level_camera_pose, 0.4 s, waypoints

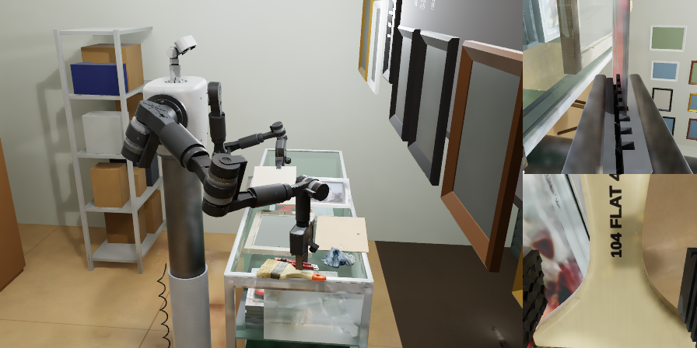R 136 815 1361, 1 100 -2, -38 -1 -92, 48. L 84 738 2105, -9 25 -96, -4 -97 -24, 1. Camera 877, 0 34 94, 100 0 0
R534704590501600498462499408048 L521684776491525404496403476001

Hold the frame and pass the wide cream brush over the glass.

R534712591500600499462499408048 L517687809494525403498403475000
